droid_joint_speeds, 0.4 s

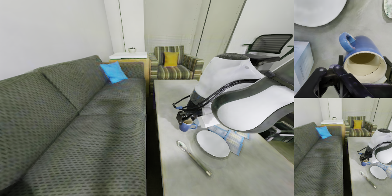R joints 13 85 2 -70 -17 168 24, 672 199 79, 23 4 -97, -9 100 1, 64. Camera 367 457 457, 83 -14 -54, -18 -98 -2

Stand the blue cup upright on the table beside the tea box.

[0.00, 0.12, 0.00, 0.16, 0.01, -0.04, 0.01, 0.73]
